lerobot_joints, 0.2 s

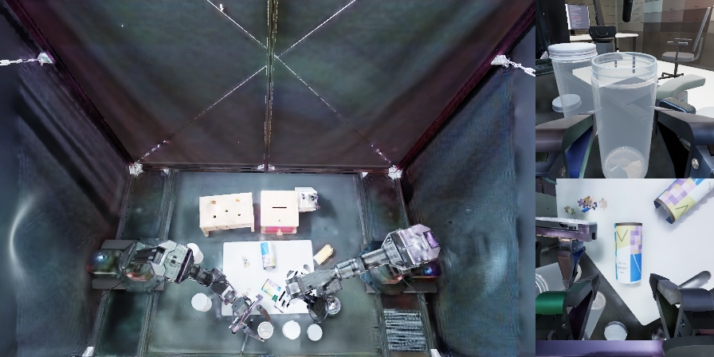R joints 16 6 12 -4 59 -127, -105 -59 126, 1 20 -98, 82 -56 -11, 58. L joints -15 35 36 28 -69 -9, -230 -5 67, -66 -75 -7, -75 66 0, 45. Camera -229 18 1237, 45 -2 -89, 1 -100 2
{"right_j1.pos": 16.5, "right_j2.pos": 6.4, "right_j3.pos": 12.0, "right_j4.pos": -4.3, "right_j5.pos": 59.2, "right_j6.pos": -126.6, "right_grip.pos": 92, "left_j1.pos": -15.1, "left_j2.pos": 34.8, "left_j3.pos": 35.9, "left_j4.pos": 27.9, "left_j5.pos": -69.4, "left_j6.pos": -8.6, "left_grip.pos": 72}

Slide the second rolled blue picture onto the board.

{"right_j1.pos": 16.5, "right_j2.pos": 6.4, "right_j3.pos": 12.0, "right_j4.pos": -4.3, "right_j5.pos": 59.2, "right_j6.pos": -126.6, "right_grip.pos": 93, "left_j1.pos": -15.2, "left_j2.pos": 35.1, "left_j3.pos": 36.1, "left_j4.pos": 27.1, "left_j5.pos": -69.4, "left_j6.pos": -8.2, "left_grip.pos": 100}
